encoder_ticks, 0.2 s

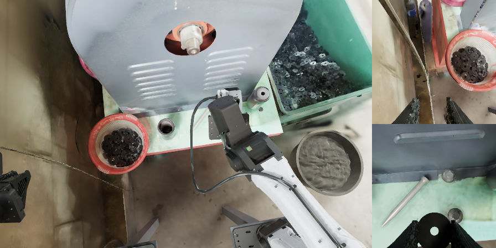R joints 19 83 60 -34 15 20, 359 -140 144, 58 -8 -81, -10 -99 2, 30. L joints 39 73 89 -77 28 39, 258 330 306, 62 -10 -77, -15 -99 1, 26. Camera 185 -2 801, 25 -4 -97, -17 -99 0
2269,2997,2729,1663,2219,2276,30,2491,2879,3060,1172,2370,2496,26

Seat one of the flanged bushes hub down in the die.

2183,2928,2658,1795,2164,2179,26,2491,2879,3060,1172,2370,2496,25
